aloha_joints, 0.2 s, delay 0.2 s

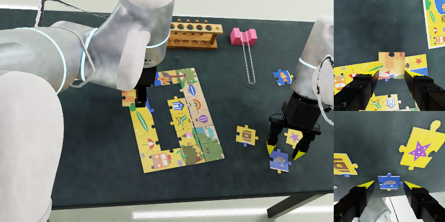R joints 31 -39 -26 109 -11 16 39, 471 -272 26, -49 12 -86, -23 -97 0, 65. L joints -34 -59 41 89 12 43 -108, 631 130 61, 0 -2 -100, 100 1 0, 52. Camera 145 206 850, 48 -16 -86, -7 -99 15
[-0.601, -1.037, 0.716, 1.545, 0.207, 0.753, -1.887, 0.62, 0.549, -0.684, -0.460, 1.903, -0.186, 0.279, 0.686, 0.77]

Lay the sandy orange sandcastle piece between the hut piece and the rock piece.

[-0.585, -1.235, 0.709, 1.348, 0.118, 0.719, -2.065, 0.54, 0.549, -0.684, -0.460, 1.903, -0.186, 0.279, 0.686, 0.77]
